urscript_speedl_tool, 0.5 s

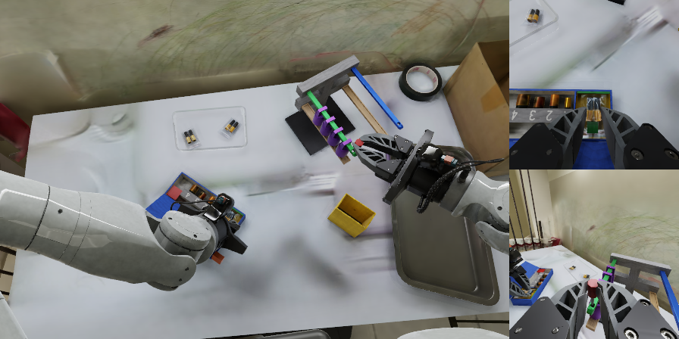R 207 652 289, -79 24 57, 58 -4 81, 13. L -39 827 194, 27 88 40, 83 -1 -56, 17. Camera 864, 2 94 35, 100 -2 0

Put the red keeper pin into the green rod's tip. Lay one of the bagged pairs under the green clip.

speedl(in_tool([0.000, 0.000, 0.000, 0.00, 0.00, 0.00]), a=5) # right
rq_move(255) # right
speedl(in_tool([-0.003, 0.001, 0.015, 0.00, -0.55, 0.00]), a=5) # left
rq_move(255) # left
